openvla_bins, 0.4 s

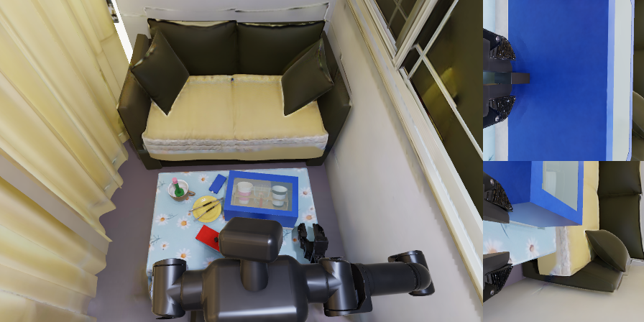R 300 288 1299, 3 -58 82, 100 4 -1, 37. L 84 316 1403, 10 -52 85, 99 10 -6, 13. Camera 1392, 1 -55 -84

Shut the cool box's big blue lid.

128 128 128 128 128 128 116 127 130 129 127 127 128 112
